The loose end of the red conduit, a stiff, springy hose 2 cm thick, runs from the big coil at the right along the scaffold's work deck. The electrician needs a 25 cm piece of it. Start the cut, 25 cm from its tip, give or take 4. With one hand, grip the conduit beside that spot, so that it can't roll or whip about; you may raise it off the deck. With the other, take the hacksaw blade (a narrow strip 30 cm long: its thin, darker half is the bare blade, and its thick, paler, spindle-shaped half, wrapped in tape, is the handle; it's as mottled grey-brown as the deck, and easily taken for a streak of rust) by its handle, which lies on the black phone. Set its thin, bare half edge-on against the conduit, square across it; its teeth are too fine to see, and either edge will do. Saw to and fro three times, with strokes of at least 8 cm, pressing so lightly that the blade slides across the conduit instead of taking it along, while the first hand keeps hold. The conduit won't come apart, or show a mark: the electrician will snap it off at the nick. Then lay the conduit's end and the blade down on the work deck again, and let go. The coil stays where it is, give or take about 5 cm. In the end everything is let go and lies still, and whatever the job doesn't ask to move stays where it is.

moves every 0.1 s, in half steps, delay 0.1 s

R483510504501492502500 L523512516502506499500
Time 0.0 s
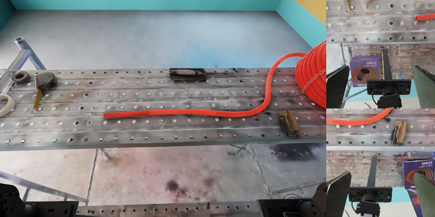C554 R603545327501591542600497504087 L415543325498588547600500504087

R465520508505484505500 L546522532505512495500
R465518508505486505500 L544522531507512496500
R454512509511480507500 L550518539512512495500
R450506510517476508500 L557516547516512492500
R442512510516472510500 L571520554519516490500
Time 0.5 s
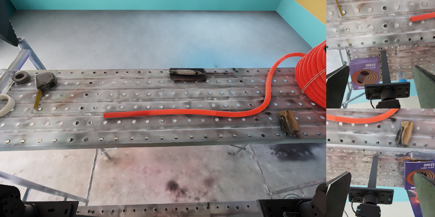C554 R598552328496591540599499511087 L423550330504588547600498496087

R437514513518470511500 L576520558519518488500
R438514518518470511500 L578516560522518487500
R436516517520468511500 L580514561524518487500
R455502516518476511500 L558508547519512488500
R455502516518476511500 L560510548517514488500
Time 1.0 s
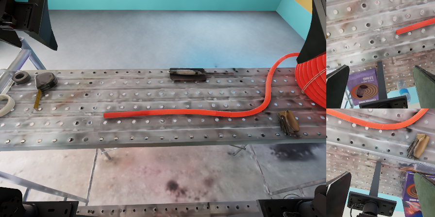C554 R588560330485589542596503527087 L436557338513585551599495484087

R451502517518474511500 L563512553518516486500
R441514514518468511500 L578524558518520486500
R452504511514474510500 L563520546511516488500
R454502511516476510494 L564522551514516487495
R452502513518474511494 L567522554515518487495
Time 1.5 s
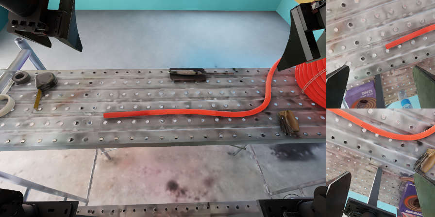C554 R581564333477587544592506538085 L446561346521581556596493475086

R444516511518470513500 L580528559516524485500
R454506509514474512500 L565522547512518486500
R456502512516474512500 L564522549514520487500
R451502515518472513500 L568522550516522485500
R443516513518468513500 L583526557518526486500
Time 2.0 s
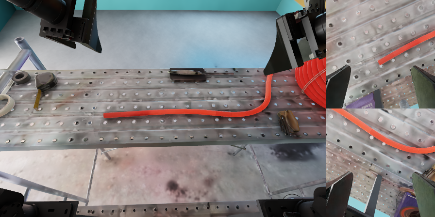C554 R574570335467584543586508550082 L456566353530576558593489465083

R455508508514474512500 L567522545514522487500
R456504512516474512500 L565522545515524487500
R454506513518472513500 L569520548517526488500
R444518511516468512500 L581528555520530486500
R454510509514474512500 L568524541515526489500
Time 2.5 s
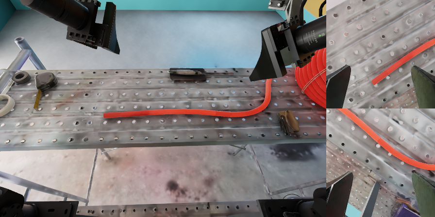C554 R567576336458581541578509562082 L467573361541570558588487454083

R454510513514472512500 L568524541517526490495
R453516515513472514500 L569520546519528488495
R448528512511466513500 L582526553522534485500
R457520508510474511500 L567522539517528488500
R456518510512472511495 L568520541519530488500
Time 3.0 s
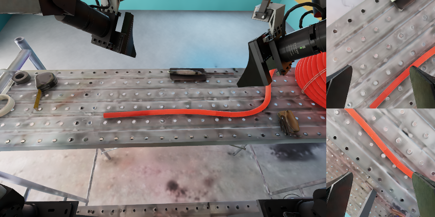C554 R560581338449577538569510572082 L478581368552565555580485442079

R452518511513470514495 L573514545522532485500
R448528512511466513500 L584522551525536483500
R444536509511464515500 L590526555525538483500
R444536509513462515500 L593516558529540482500
R447530508515464516500 L589496559531538481500
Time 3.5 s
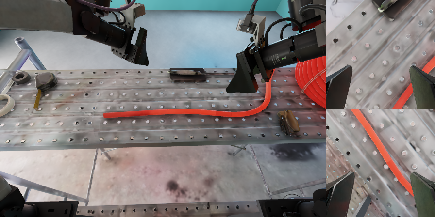C554 R554589339440573533557510581077 L488592374563560549570484430079

R446530509515462516500 L589494559534540479494
R444532511517460516500 L589500557534542478494
R449528508515464516500 L581502549531538481500
R448534504515462516495 L580510544529540480500
R446536503514460518495 L584510545532544479500
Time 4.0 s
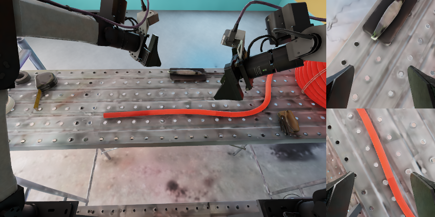C554 R546597342431568525541508591076 L500599383576549543555487417073

R452530503512464517500 L575500539529540480500
R455530499510464517500 L568504533529538482500
R459524498513466515500 L562504523525536483500
R459524498513466515500 L560502525527536484500
R464518497511472515500 L552502517522532485500
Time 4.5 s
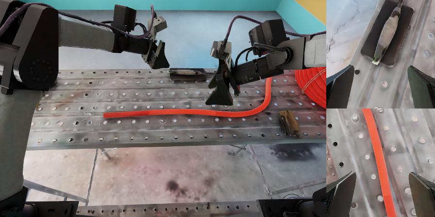C554 R540606343424563516525506597073 L510604391586538534539493408073

R467512498509474515500 L545504509520528486495
R469506499507476514500 L540500506517526488495
R472504497507478512500 L537496507517524490500
R473500500507480512500 L535496507515522489500
R472494504507482512500 L534500504515522491500
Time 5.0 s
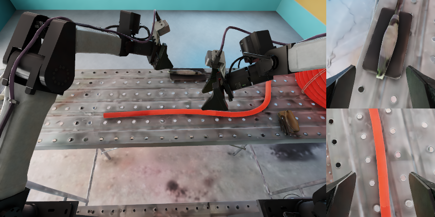C554 R537611342421561510515504599073 L514606393591532527529498404069

R474494506507482512500 L533504502513520491500
R472496505505482512500 L531508499512520493500
R474492504505484512500 L528506496510518494500
R479486503505488512500 L524500496508516494500
R481484502503490511500 L520496493505512495500
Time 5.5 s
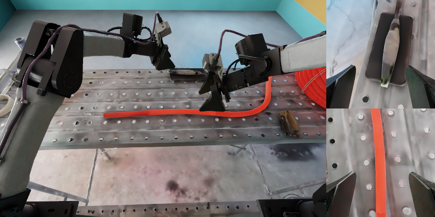C554 R536613343420560507510502599073 L516608395593529523524501403069

R481482502503492511500 L516498492505512495500
R484484500502492509500 L516500492503510497500
R484484500502492509500 L516500492503510497500
R485486501500492508500 L514502493503508497500
R490492498499496506500 L510502494502506499500
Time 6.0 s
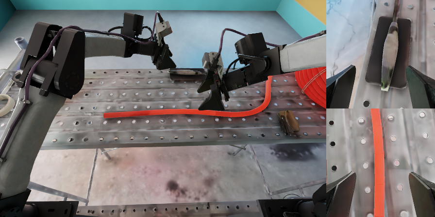C554 R534611344418557506508500600073 L518607394594527520521502402069

R497500495 L503502497
R499504494
R501504494 L499498504
R501504494 L499498504
R503506497 L497498503
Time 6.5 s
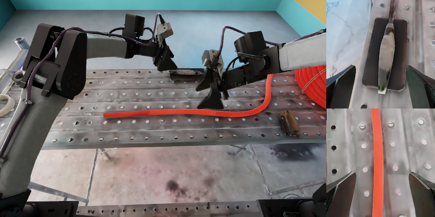C554 R533610344417555505506501600073 L519607393595526519519503402069

R503506497
R503504497
R503504497
R503504497
R503504497
R491526494 L524516502498500500500
R477550492 L551530500496502499500
R479546493 L549528500
R481550502502500499476 L553540492492504500487
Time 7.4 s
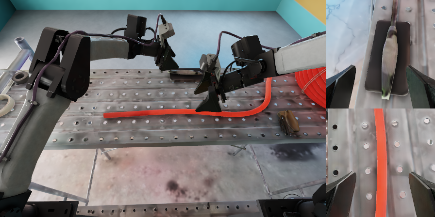C554 R530616340417556501504505600073 L523610394595525517517504401069

R488540516508502500476 L547538493489502502487
R489542518508504500485 L541536502489500502492
R491542512506504499500 L532540495485498503500
R493530513507504498500 L523538491483498504500
R494522515509504498493 L515538491483496504492
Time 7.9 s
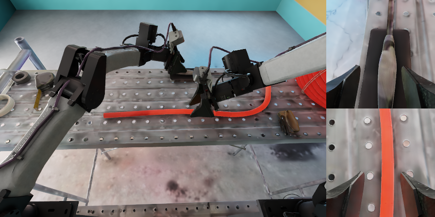C554 R528624340417555500504505600049 L531616394596524514513504401057

R498520516509504498493 L510534494486496505492
R501522513507506498495 L505532495486496505495
R502524511505506497500 L505530495488496505500
R502522511505506497500 L506530493488496505500
R501522513505504497500 L506532491488496505500
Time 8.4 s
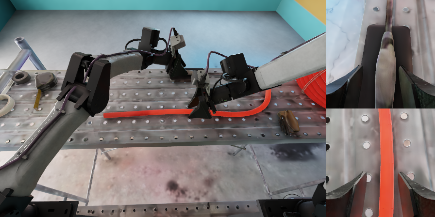C554 R528626340416555501504504600043 L532619394596524513513503401049

R502522511505504497500 L508530494489496503500
R502516511505504495500 L505526495491496504500
R502510511507504498500 L505518495491496504500
R502506511507504498500 L503518495491496504500
R503506511507504498500 L503518495491496504500
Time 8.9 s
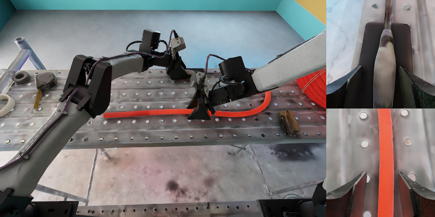C554 R527628341416555501504504600043 L533621394596524513513502401049

R503506511505504497500 L503518495491496504500
R504506509505504495500 L503518495491496504500
R504506507503504497500 L503518495491496504500
R503506505 L501518494491496504500
R501502504 L499516496493496504500
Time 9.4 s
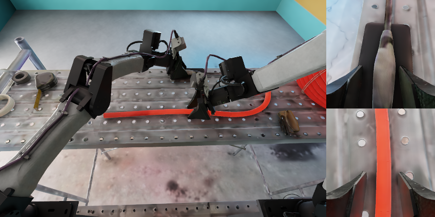C554 R528629342417555503505502600043 L534621394596524513514501401049

L497516495495498505500
L497516495495498503500
L497516495
L497516495
L497514495
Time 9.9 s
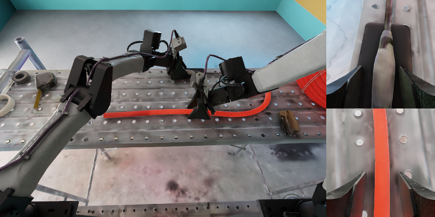C554 R528629342417556504506501600043 L534621394596524514514500401049

L497514495
L497514495
L497514495
L497514495
L499514496
L499512496
L499512496
L499512496
L499512496
L499512496
L499512496
L499512496
L499512496
L499514496
L499518496
R500500500500500500460 L499516496497500503460
R500500500500500500460 L499518496497500503460
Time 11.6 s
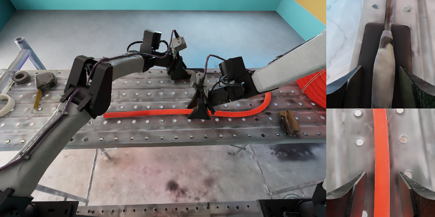C554 R528629342417556504506501600026 L534621394596524514514499401034

R500500500500500500475 L497516497497500503467
R500500500500500500483 L495516497497500503473
R500500500500500500482 L495516497497500503473
R500500500500500500482 L495518497497500503473
L495516497
L495516497
L495516497
L495516497
L497516497
L494516499
L494516499
L494516499
L497516497
L494516499
L494516499
L497516497
L497516497
L495496495492494500490
L494476490488488499490
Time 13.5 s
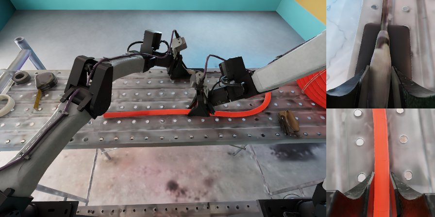C554 R528629342417556504506502600019 L534621394596524514514500401029

L492466484477478494490
L490456481470472489490
L491444479464466481490
L491434479463462476490
L491426477463460474490
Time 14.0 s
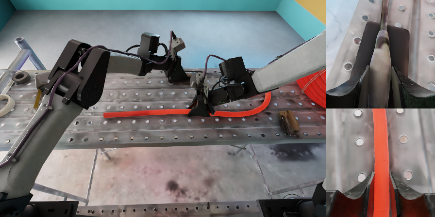C554 R528629342417556504506502600019 L531621387593526524529482406029

L492416475466460471490
L493408471471460468490
L493400469473462467490
L493392469476462463490
L495382472478462462490
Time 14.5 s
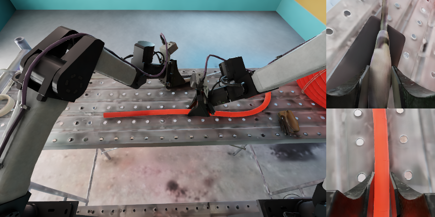C554 R528629342417556504506502600019 L526620376587529540549455425029

L495374472483460459490
L496366474488460458490
R500496500 L496358474491460454490
L503354503504470458490
L509352531517478463490
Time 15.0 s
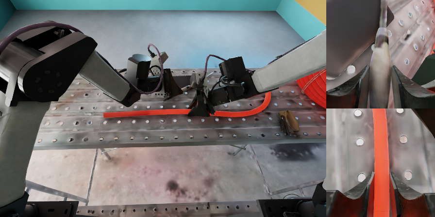C554 R528629342417556504506502600019 L521621361579535551560435452028

L514352551529486466490
L517354549532492469490
L518354544534496471490
L519354542534498471490
L519358540536498472490
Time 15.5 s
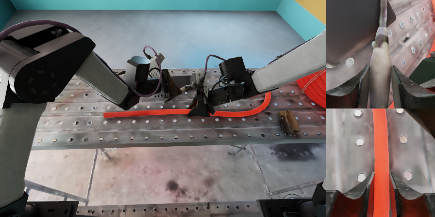C554 R528629342417556504506502600019 L520619363576534555560432458028

R500494500 L513362515525488467490
R500486502 L501384486510478466490
R500476502 L487418460494470466490
R500462508502504500490 L485450445483468467490
R501450515502508500490 L485462445479466466490
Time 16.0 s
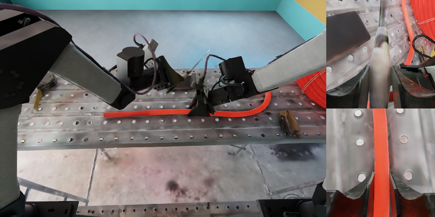C554 R528629342417556503506502600019 L519602359573522565554424464028

R501440523504512501490 L481462452480462464490
R500432533506516501490 L477456457480460462490
R502430544506518501490 L478454462483460461490
R500428551508518502490 L476458463483458461490
R500426560510518502490 L475466467483458461490
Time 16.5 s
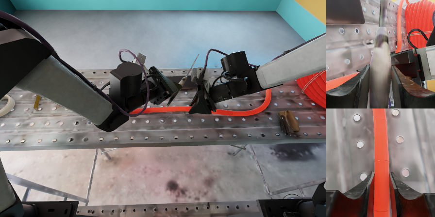C554 R529624343419558507512506599019 L515600347561523576546412490028

R499426562509516504490 L475472469481458460490
R500430558511514505490 L473478475481458460490
R501434554511512505490 L472480479481458460490
R504442544513510505490 L478482488489468469490
R505446540513508505490 L479488493489470470490
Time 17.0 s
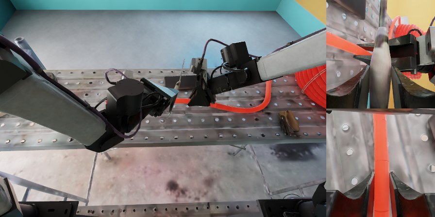C554 R528621348420559510518507598019 L512599339547525585529405512028

R504448536513506505490 L479492495490470473490
R504448536515506506490 L482494491490474475490
R504450536515506506490 L483500492493480480490
R504450536515506506490 L483504496496484485490
R504454534515506506490 L483510496497486487490
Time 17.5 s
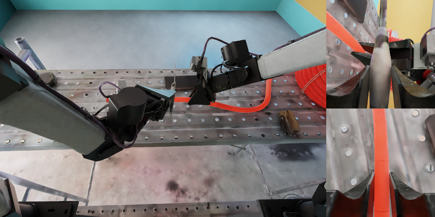C554 R529619349420559511519507598019 L509599338538526589515404522028

R502462527514504503490 L485512492497488489490
R500478518512502503490 L491510494498492491490
R497492512508500502490 L493510496499494496490
R496498507506498501490 L495508497
R496498507 L497510497
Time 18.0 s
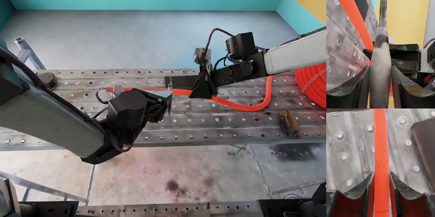C554 R529614352419557515521504598019 L507600337535526590509404525028

R497500505 L497510495
R497500505 L499510496
L499510496
L499510498
L498512500
